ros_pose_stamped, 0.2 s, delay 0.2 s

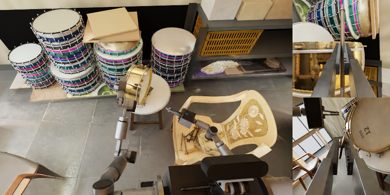R 533 30 365, 55 84 1, 71 -46 -53, 9. L 738 338 428, 88 1 -47, 46 -22 86, 5. Camera -46 230 1328, 58 -4 -81, -7 -100 1
right_pose: {position: {x: 0.5335, y: 0.0304, z: 0.3654}, orientation: {x: -0.686, y: -0.153, z: -0.508, w: 0.497}}
right_gripper: {position: 0.0085}
left_pose: {position: {x: 0.7383, y: 0.3379, z: 0.4282}, orientation: {x: 0.669, y: 0.537, z: 0.405, w: 0.317}}
left_gripper: {position: 0.0047}

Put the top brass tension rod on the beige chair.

right_pose: {position: {x: 0.5360, y: 0.0278, z: 0.3646}, orientation: {x: -0.687, y: -0.151, z: -0.508, w: 0.498}}
right_gripper: {position: 0.0000}
left_pose: {position: {x: 0.7198, y: 0.3228, z: 0.4255}, orientation: {x: 0.669, y: 0.535, z: 0.405, w: 0.320}}
left_gripper: {position: 0.0000}
